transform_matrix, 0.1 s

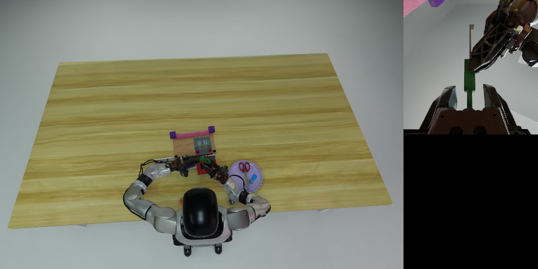R 266 -30 294, 54 66 53, -84 47 27, 31. L 282 7 297, 22 -97 3, 38 12 92, 14. Camera -110 -7 1299, 46 -1 -89, -4 -100 -1
right matrix: 0.069 -0.840 0.538 0.266 0.589 0.470 0.658 -0.030 -0.805 0.272 0.527 0.294; gripper: 0.031
left matrix: 0.898 0.378 0.225 0.282 0.195 0.116 -0.974 0.007 -0.394 0.919 0.031 0.297; gripper: 0.014

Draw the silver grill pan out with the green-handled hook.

right matrix: 0.068 -0.840 0.538 0.277 0.589 0.469 0.658 -0.018 -0.805 0.273 0.526 0.304; gripper: 0.032
left matrix: 0.898 0.378 0.225 0.282 0.195 0.117 -0.974 0.007 -0.394 0.918 0.031 0.297; gripper: 0.000
